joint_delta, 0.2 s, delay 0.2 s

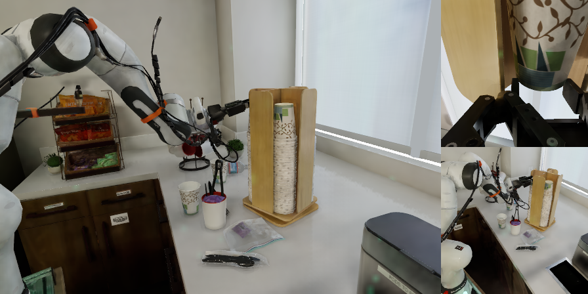R joints 30 24 -6 -105 -122 105 139, 769 128 419, 82 -53 24, 54 84 2, 53. Camera 154 -568 527, 54 80 -28, 82 -57 -6

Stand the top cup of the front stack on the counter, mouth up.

R492508500503502522498501
